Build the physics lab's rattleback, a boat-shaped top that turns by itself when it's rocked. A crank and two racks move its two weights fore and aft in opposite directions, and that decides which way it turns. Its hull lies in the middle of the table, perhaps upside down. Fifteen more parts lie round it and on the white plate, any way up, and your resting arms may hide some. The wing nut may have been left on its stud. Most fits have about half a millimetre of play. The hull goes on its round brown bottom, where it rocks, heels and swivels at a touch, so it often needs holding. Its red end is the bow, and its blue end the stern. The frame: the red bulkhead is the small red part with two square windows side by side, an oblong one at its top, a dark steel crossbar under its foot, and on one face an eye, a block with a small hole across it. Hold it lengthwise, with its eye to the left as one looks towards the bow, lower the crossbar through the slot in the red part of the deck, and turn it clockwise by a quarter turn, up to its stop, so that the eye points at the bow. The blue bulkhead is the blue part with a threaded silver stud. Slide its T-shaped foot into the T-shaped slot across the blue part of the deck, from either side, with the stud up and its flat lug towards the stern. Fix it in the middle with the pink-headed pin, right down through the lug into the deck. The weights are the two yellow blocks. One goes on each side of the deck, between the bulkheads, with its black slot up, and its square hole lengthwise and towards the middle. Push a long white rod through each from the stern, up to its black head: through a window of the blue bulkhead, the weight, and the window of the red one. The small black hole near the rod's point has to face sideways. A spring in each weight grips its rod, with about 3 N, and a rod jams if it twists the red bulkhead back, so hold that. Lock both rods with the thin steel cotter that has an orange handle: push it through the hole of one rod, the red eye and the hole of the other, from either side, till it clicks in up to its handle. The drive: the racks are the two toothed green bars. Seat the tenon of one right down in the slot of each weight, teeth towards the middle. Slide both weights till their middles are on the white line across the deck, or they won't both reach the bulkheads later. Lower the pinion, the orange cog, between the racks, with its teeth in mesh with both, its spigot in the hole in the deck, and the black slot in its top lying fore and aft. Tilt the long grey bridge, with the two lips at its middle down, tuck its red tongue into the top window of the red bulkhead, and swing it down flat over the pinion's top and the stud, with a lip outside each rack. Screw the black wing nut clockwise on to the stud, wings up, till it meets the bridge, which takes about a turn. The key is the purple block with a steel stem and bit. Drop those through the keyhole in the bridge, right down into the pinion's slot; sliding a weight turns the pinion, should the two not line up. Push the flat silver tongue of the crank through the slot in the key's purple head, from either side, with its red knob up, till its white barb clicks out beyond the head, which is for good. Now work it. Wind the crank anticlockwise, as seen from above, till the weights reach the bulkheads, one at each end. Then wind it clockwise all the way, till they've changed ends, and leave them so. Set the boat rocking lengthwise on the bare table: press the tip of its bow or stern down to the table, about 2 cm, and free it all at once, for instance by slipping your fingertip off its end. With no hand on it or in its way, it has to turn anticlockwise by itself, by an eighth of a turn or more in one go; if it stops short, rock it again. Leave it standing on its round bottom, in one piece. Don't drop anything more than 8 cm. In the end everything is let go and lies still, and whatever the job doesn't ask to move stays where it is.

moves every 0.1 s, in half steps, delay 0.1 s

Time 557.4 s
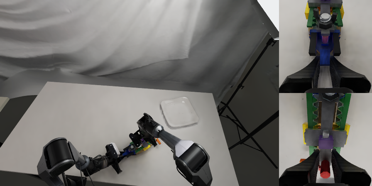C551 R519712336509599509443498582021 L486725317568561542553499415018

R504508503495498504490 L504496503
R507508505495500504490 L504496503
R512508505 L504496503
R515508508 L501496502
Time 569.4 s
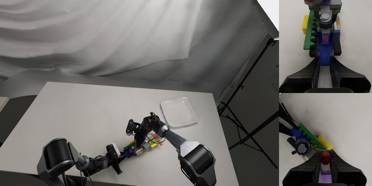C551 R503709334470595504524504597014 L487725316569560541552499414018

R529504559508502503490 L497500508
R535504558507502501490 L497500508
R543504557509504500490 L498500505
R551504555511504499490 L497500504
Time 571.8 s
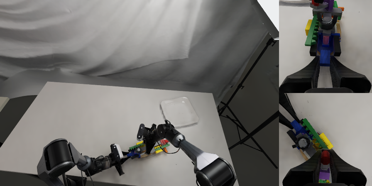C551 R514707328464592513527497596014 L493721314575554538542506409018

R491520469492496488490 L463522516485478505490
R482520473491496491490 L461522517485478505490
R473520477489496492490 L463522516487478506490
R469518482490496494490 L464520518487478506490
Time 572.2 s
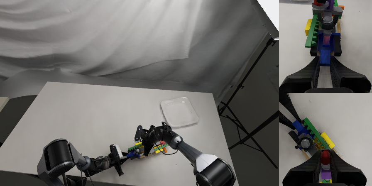C551 R512707327467593514527496596014 L492722314574556538543504410018

R465516488490498494490 L469518519489480505490
R462516494489498496490 L474514519491482504490
R470514493489498496490 L477512520493484504490
R470512497493498499490 L479510521495486503490
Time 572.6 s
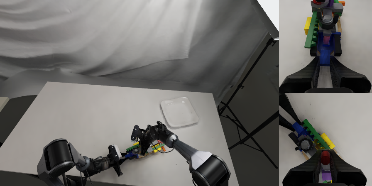C551 R508708327469594512527497596014 L490723313572558538546501411018

R471510501493498499490 L483508520495486504490
R470510503494498501490 L486506520497488504490
R472510502 L487506520497488504490
R470508503 L489504519496488502490
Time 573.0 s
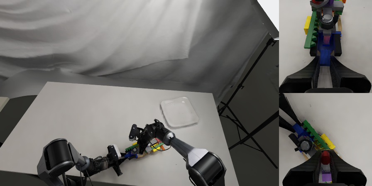C551 R507709328470595510526499597014 L489724314571559538547500412018

R467506505 L489504519498490501490
R469506504 L489502519499490503490
R466504503 L491502518499490503490
R466504503 L493502517501492502490
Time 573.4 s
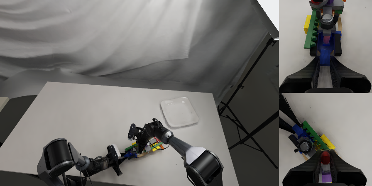C551 R505709329471595508526499597014 L489724314571559539548500412018

R468504502 L493500517501492502490
R472502502 L494500519501492502490
R474502502 L495500518501492502490
R474502502 L495498518500492500490
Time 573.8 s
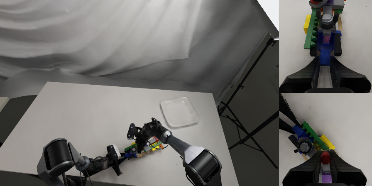C551 R505709329471595508526500597014 L488724314570560539549500413018

R473502500 L495498516501494502490
R474502502 L495498518501494502490
R474502502 L495498518501492502490
R474502502 L495500518501492502490
R488500499 L501500506501498502490
R503498496 L505498497501502502490
R503498512 L509500491501504502490
R503498525 L511500486501508502490
R505500538 L511500486503508501490
R508500547 L510500488503508501490
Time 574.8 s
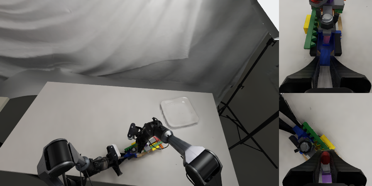C551 R505709329470595507525501597014 L488724314570560539550499413018

R511498555 L510498488503508501490
R517498563507502501490 L508498489503508501490
R525498561509502500490 L508500489503510501490
R531498558509502500490 L510500488504510503490
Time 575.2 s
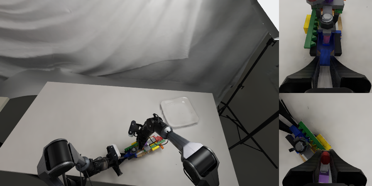C551 R506709333469595504525504597014 L488724314570560539550499413018

R536496551509502500490 L508498489503508501490
R540498549509504500490 L507500492503508501490
R542498549511504499490 L505500493501506502490
R538498546510504497490 L502502495
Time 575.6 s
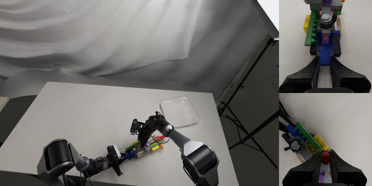C551 R508709335468595503524506597014 L489724314571559539548500413018

R536498542510504497490 L498504496
R540498541510504497490 L496504497
R544498541512504497490 L496504497
R547498541512504497490 L496504495
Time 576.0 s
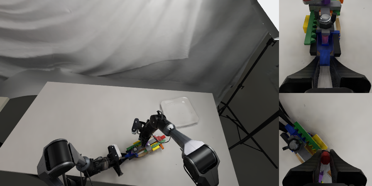C551 R509709335467594502524506597014 L490724314571559538548500412018

R544498541512506497490 L494506496
R540498541512506497490 L494506496
R540498541511506495490 L494506496
R537498540511506495490 L494506496
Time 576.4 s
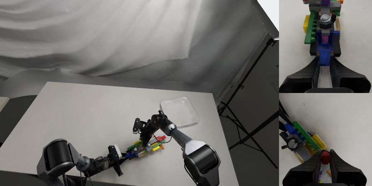C551 R510709335467594502524506597014 L490723313572559538547500412018

R537498540511506495490 L495504498
R537498540511506495490 L495504498
R537498540511506495490 L495504498
R536498538511506495490 L495504498
R553498536511506495490 L497504499
R570500535512506497490 L497504499
R582500531511506495490 L497502499
R586502525511504495490 L496504500
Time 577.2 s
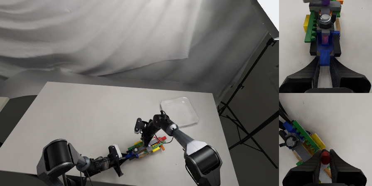C551 R513709336466594503524506597014 L491723313572558537545501411018

R577502511511504495490 L495504503
R570500501508502494490 L493504504
R559502493506502495490 L494504505
R550502484 L494504505
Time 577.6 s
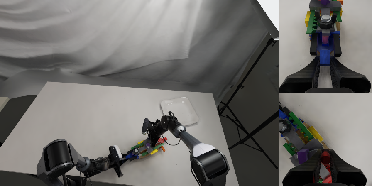C551 R522709336467594507526502597014 L491723312572558536544501410018

R542502477 L494504505
R537504471 L494502505
R528504466 L495502504
R520504463 L495502504
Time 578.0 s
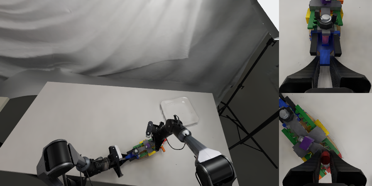C551 R527709332468594508527501596014 L491723312572559536544501410018

R511504463 L496502506
R507504459 L496500506
R504502471 L498500505
R499502476 L498500505
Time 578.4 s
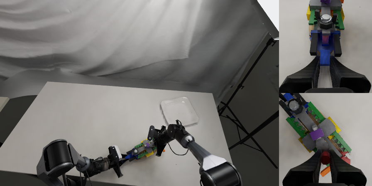C551 R529709326469595509526500597014 L491724312572559536545500411018

R497502481 L500500504
R497502479 L500500504
R497502481 L500500504
R495504480
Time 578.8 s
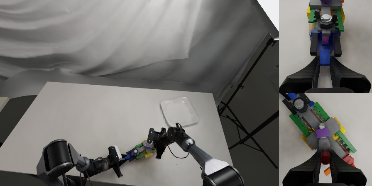C551 R528709323469595510526498597014 L490724312572559536544500410018

R494502483
R493502486
R492502484
R495502489
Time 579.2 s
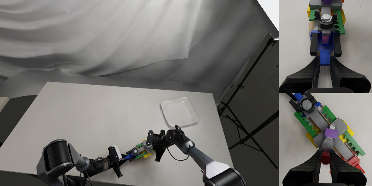C551 R527709320469595509525500597014 L490724312572559536545500411018

R498502496
R502502504
R502502504
R503502505
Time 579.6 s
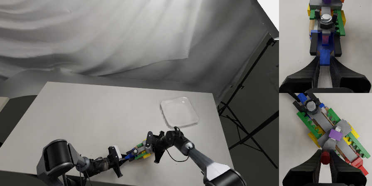C551 R526709318469595508526500597014 L490724312572559536545500411018

R503502505
R503502505
R502502504
R502502504
R502502504
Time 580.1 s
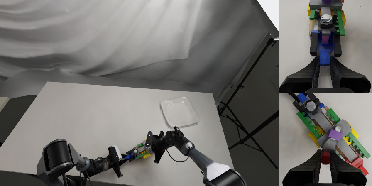C551 R526709318469595508526500597014 L490724312572559536545500411018

R502502504
R502502504
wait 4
R494502492
R488502479
R476502474
R467500469
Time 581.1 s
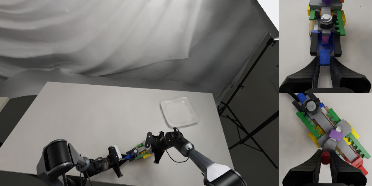C551 R525710318470595510526498597014 L490724312572559536545500411018

R459500471
R457500476
R456500484
R456498488
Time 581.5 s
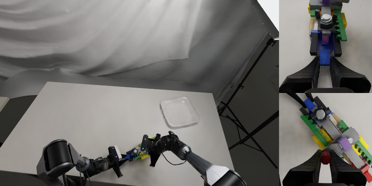C551 R520710315470595511525497597014 L490724312572559536545500411018

R452498492
R447498497495500503490
R448498503495500503490
R449500505495502503490
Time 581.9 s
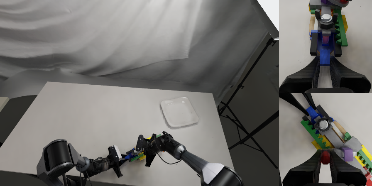C551 R515709315470595510525497597014 L490724312572560536545500411018

R452500510495502503490
R452498515495502503490 L503498501
R452498519495502504490 L504496500
R453498523497502504490 L507496501
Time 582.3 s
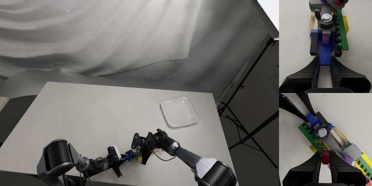C551 R510710317472596508524499597014 L489725312571560537547499412018

R457498521498502505490 L509494500504504498490
R461496526499504507490 L511492499506506499490
R463496529502504508490 L513490498508508498490
R464496531503504510490 L513490496508510498490
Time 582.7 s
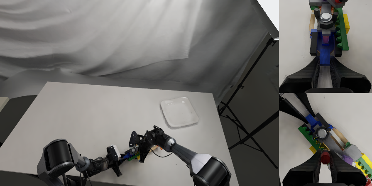C551 R508710318474596505523501597014 L488725313569561538550498413018

R463496534504506509490 L515490495508510498490
R467496532505506511490 L517488494508510498490
R462496532505506511490 L517488494508512498490
R458496532505506511490 L519488493510512497490
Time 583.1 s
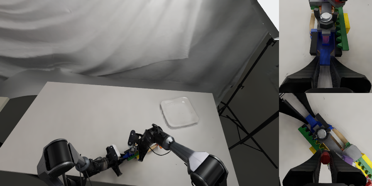C551 R507710319475597504522502597014 L487726313569562539551497414018

R456496533505506511490 L519488493510514497490
R459496529508508512490 L519488493510514497490
R460496528508508512490 L519488493510514497490
R460496528509508513490 L519488493510514497490
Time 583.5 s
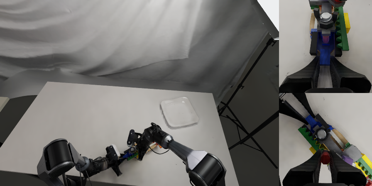C551 R506710320475597503522503597014 L487726313568562539552497415018

R462496527509506513490 L519488493510512497490
R462496527509506513490 L517488494508510498490
R462496527509506513490 L517488494508510498490
R462496527509506513490 L517488494508510498490
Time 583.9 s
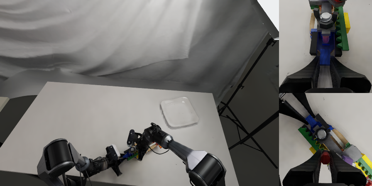C551 R506710320475597503522503597014 L487726313568562539551497414018

R462496527509506513490 L515490495508510498490
R476494523509508513490 L515490495507510496490
R490494516509508513490 L513490496505508497490
R499494512509508513490 L515490495505508497490
